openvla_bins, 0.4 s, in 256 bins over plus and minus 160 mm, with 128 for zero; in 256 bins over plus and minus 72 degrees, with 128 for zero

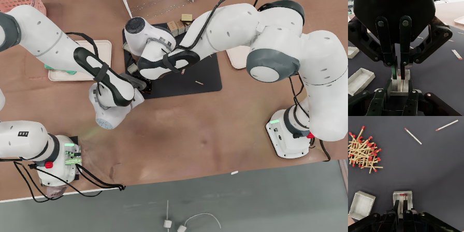R -128 -214 1093, 1 25 97, 90 42 -11, 11. L -136 -189 1105, 37 -64 67, 90 41 -11, 32. Camera 1040, -1 -25 -97

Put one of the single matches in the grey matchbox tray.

158 92 116 128 119 92 34 128 128 128 128 128 128 91
